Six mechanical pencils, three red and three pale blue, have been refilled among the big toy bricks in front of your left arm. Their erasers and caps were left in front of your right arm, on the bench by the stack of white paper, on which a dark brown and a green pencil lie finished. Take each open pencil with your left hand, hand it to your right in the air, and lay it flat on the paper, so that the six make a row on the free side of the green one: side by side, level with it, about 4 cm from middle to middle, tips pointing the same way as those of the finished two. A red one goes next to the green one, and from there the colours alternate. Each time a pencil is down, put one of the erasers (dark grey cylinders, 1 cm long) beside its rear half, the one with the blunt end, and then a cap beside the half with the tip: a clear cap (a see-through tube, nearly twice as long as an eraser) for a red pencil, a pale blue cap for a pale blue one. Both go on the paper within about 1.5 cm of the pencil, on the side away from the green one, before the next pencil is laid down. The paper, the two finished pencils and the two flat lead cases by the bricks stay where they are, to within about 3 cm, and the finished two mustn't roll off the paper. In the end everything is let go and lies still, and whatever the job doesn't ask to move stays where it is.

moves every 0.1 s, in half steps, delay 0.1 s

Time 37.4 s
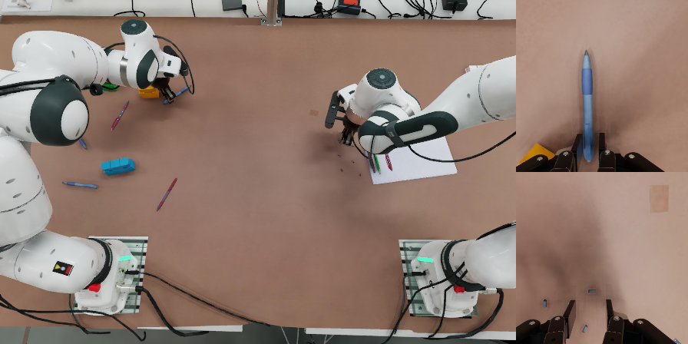C572 R585755368500600501531499595037e637605305 L423758410500600500564500423022e405617320

R490510508498492502500 L500504504
R492510510500492502500
R494506510500494502500 L500494498
R494506510 L500494496
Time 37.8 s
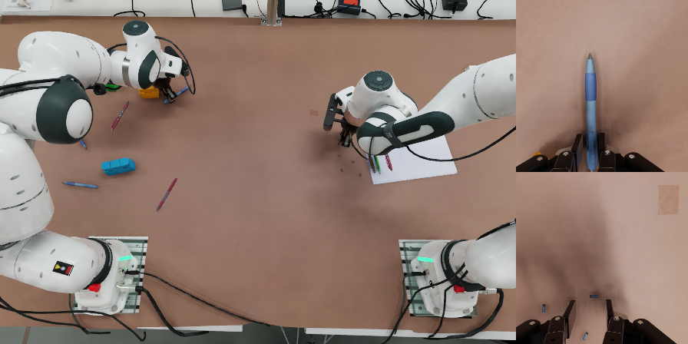C572 R584758367500600500529500596037e636606307 L423760411500600500564500423022e405619321

R494502510 L500496494
R494500512 L500498494
R494498512 L498498494
R494498512 L498498494
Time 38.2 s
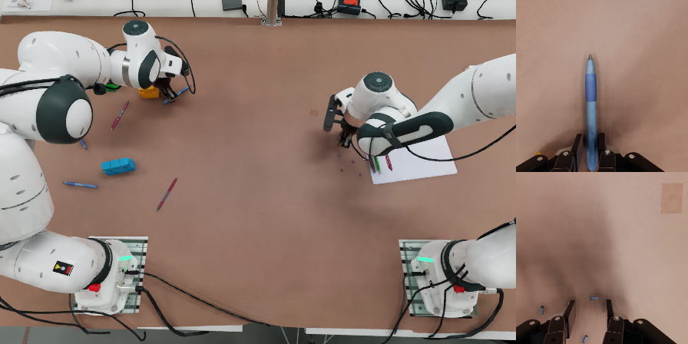C572 R584759367500600500529500596037e636607308 L423760411500600500564500423022e405619321

R494498510 L498498494
R494498510 L498498494
R494498510 L498498494
R494498510 L498498494
R494498510 L500498494
R496498510 L500498494
R498500506 L500496496
L500496498
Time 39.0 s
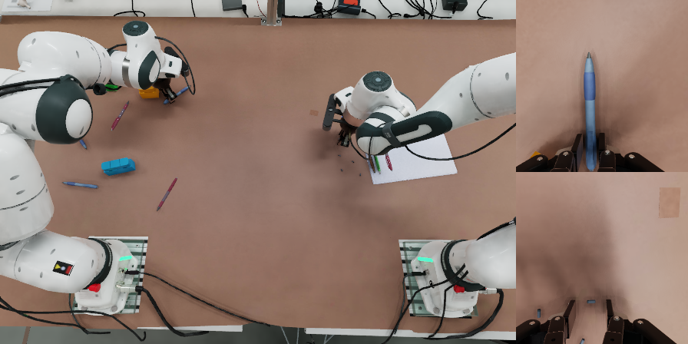C572 R583759369499600500528500596037e636608309 L423760411500600500564500423022e405619321

hold
hold
hold
hold
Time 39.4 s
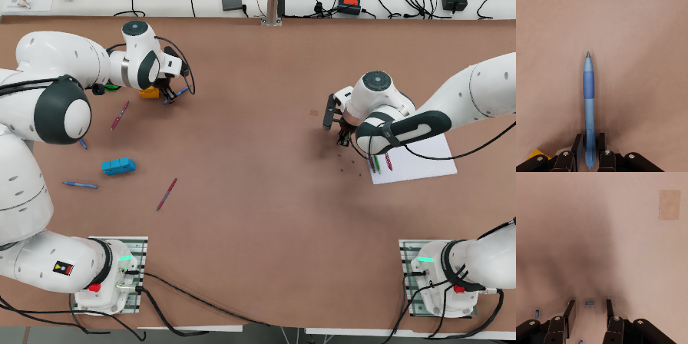C572 R583760369499600500527500596037e636608309 L423759410500600500564500423022e405618321

hold
R502500498500500498462 L500502500500500500478
R502500498500500498462 L500502502500500500478
R500500500500500498464 L500502502500500500478
R500500500500500500482 L500502502500500500490
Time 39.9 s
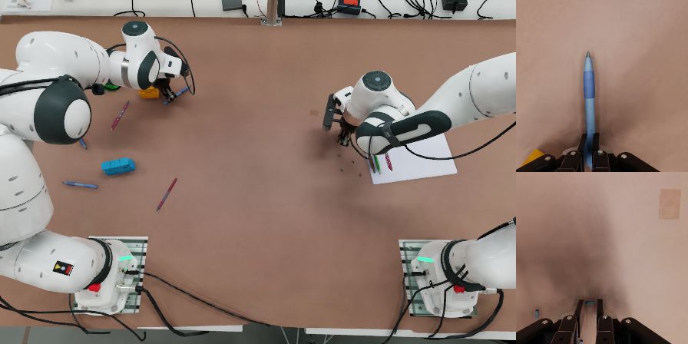C572 R583760369500600500527500596013e636608309 L423759410500600500564500423010e405618321

R500500498500500500491 L500502502500500500490
R500500500500500500491 L500502502500500500490
R500500500500500500491
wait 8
R500478500 L500480502
R500456500 L500458500
R518444490500492500491 L500428500
R538432478500486500491 L500402498
